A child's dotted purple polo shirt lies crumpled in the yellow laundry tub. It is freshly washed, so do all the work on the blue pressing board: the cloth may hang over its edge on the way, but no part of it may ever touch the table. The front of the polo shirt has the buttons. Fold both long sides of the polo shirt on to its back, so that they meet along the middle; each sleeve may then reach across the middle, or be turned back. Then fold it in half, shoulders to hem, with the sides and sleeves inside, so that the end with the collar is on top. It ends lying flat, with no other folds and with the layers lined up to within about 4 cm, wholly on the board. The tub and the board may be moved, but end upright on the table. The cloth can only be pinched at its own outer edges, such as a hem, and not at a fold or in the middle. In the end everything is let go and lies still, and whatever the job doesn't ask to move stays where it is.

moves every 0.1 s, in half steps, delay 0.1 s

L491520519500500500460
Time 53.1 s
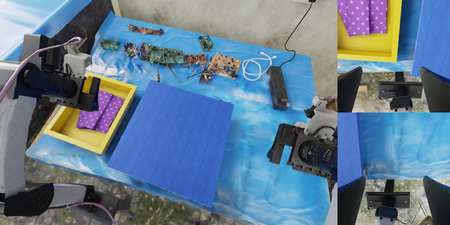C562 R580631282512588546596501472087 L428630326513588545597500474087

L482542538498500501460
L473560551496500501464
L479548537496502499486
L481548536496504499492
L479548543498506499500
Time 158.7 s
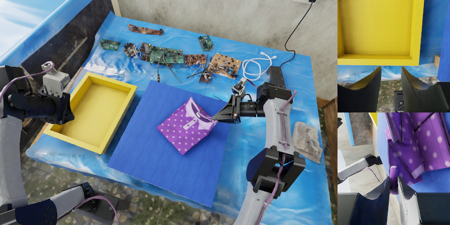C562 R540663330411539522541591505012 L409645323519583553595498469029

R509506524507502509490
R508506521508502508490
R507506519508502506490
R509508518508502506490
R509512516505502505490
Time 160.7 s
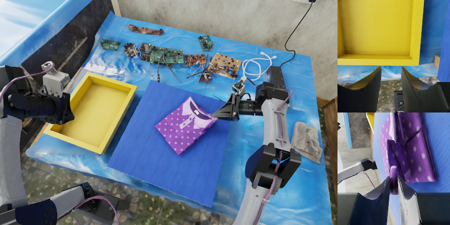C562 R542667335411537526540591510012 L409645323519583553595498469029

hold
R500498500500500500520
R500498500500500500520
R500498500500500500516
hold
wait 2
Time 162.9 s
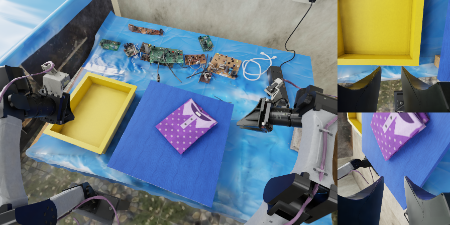C562 R561650316428558538563577503030 L409645323519583553595498469029

R536482421501514460500
R531486431499512467500
R533484426499514465500
R538490421498516463500
R532496431497514468500
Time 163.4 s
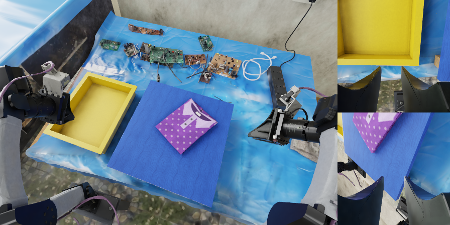C562 R568646305444569545577564498030 L409645323519583553595498469029

R534494428498514463500
R536498421497514461500
R532502429495512468500
R537502425497514466500
R539506423498516463500
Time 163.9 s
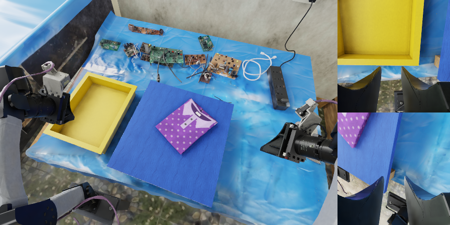C562 R576644292464578551588546491030 L409645323519583553595498469029

R532508431495514468500
R533502426497514466500
R538506421496516464500
R532508429496514470500
R530506429495514468500
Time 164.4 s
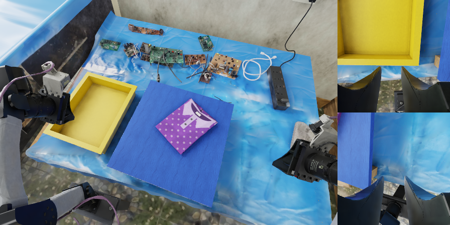C562 R583644280484583554594530482030 L409645323519583553595498469029

R531508431495512468500
R530510429494514471500
R521508448495508476500
R515508456495508481500
R513510459495508483500
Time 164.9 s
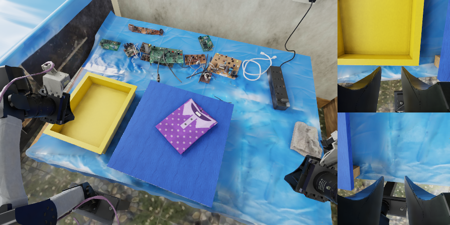C562 R589644270501583555596515476030 L409645323519583553595498469029

R513510457496508485500
R512508461496508485500
R509508466496506487500
R508510469494506487500
R506510469495506489500
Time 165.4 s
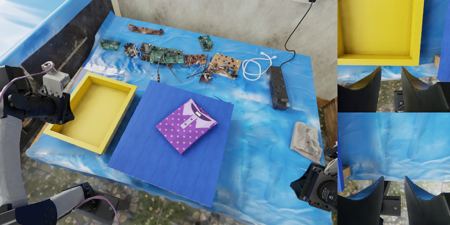C562 R592644266509583555596508472030 L409645323519583553595498469029

R506510469495506489500
R505508472497506490500
R502508477495504491500
R497508482496504493500
R496510487496504495500
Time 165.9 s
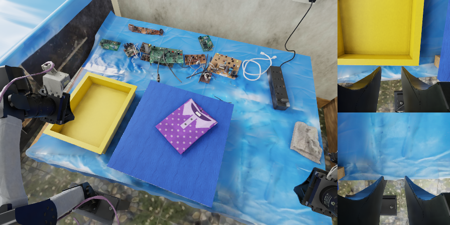C562 R594644263514583555596504471030 L409645323519583553595498469029

R496510487497504497500
R496510487495504497500
R494510487
R497506488
R498504492
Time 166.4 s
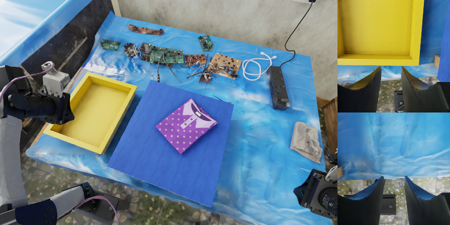C562 R594645262515583554595502470030 L409645323519583553595498469029

R499502496
hold
hold
hold
hold
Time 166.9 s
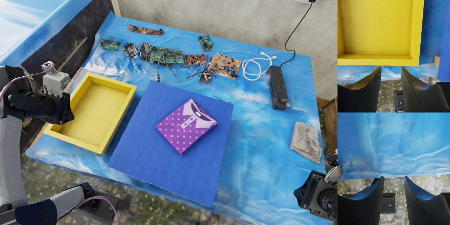C562 R593645261517583552595500469030 L409645323519583553595498469029

hold
hold
hold
hold
hold
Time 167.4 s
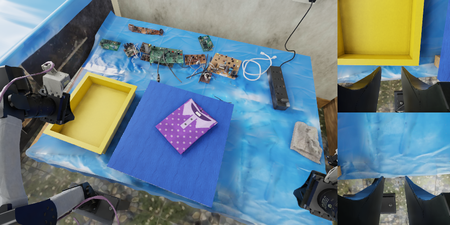C562 R593645261517584552595501469030 L409645323519583553595498469029

hold
hold
hold
hold
hold
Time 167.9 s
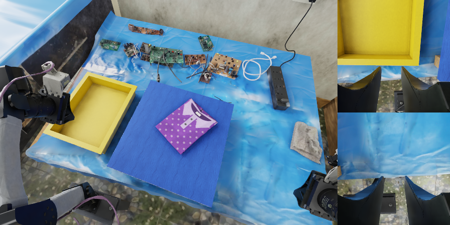C562 R593645261517584552595501469030 L409645323519583553595498469029

done
